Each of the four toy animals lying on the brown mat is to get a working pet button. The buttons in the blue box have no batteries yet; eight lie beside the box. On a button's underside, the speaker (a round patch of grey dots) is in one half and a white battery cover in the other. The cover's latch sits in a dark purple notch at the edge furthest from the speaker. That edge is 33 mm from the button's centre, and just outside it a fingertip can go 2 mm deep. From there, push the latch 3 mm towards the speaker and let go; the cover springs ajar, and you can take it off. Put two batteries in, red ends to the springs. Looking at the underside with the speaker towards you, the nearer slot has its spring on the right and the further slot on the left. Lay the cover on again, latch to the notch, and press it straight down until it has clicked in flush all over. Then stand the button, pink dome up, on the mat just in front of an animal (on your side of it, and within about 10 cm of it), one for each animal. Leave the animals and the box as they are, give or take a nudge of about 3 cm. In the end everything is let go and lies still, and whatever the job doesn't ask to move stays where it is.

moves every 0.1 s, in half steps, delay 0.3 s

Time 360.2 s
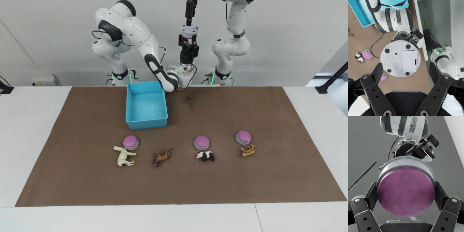C554 R520598448501400501445500584079e431600467 L520593451499600501521499598078e590581523

L504494500502354498500e488502500
L504494502502350498500
L504494502502348498500
L506492502500370496500
L508492502500392496500
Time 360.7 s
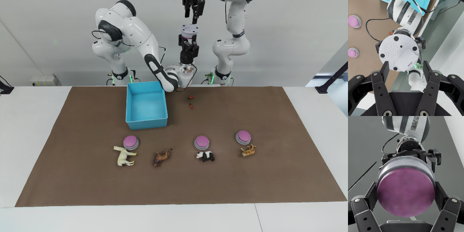C554 R520598448501400501446500584079e431600467 L520592452498600501447498585066e589582526

L508490504498432496500
L508488504498460496500e496500500
L506488506498480498500e500500496
L506490504500488498500
L506490504500492498500
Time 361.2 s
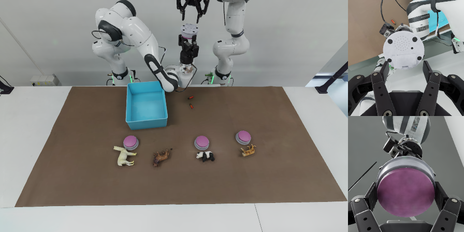C554 R520598448501400501445500584079e431600467 L520593452498600501405498530066e586582527

L506490504500494498500
L506490502
L506490502
L504492498
L504494496
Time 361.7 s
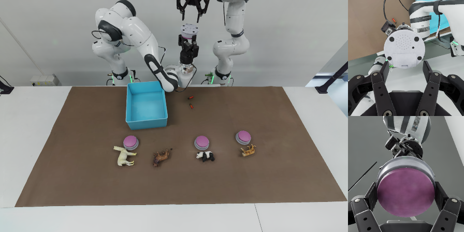C554 R520598448501400500445500584079e431600467 L520592452498600501403498525066e586582527

L502498496
L500500496
L498502496
L498502496
L498502496
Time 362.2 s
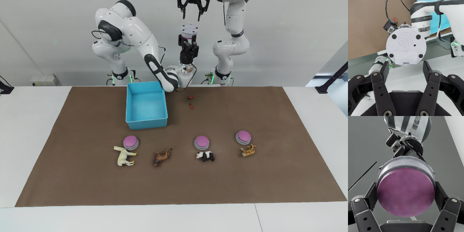C554 R520598448501400500445500584079e431600467 L521591453499600500403499524066e586582527

L498500498
hold
hold
hold
hold
